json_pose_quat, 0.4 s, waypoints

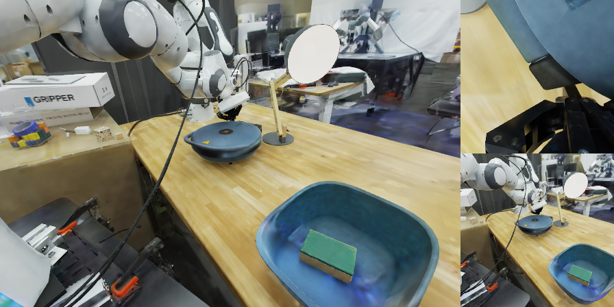R 860 111 75, 40 2 -92, -74 60 -30, 0. Camera 65 -417 423, 72 51 -48, 55 -84 -6
{"arm": {"position": [0.860, 0.111, 0.075], "rotation": [0.186, -0.440, 0.875, -0.081], "gripper": 0.000}}

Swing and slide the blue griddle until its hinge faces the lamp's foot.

{"arm": {"position": [0.860, 0.077, 0.073], "rotation": [0.179, -0.423, 0.883, -0.095], "gripper": 0.001}}
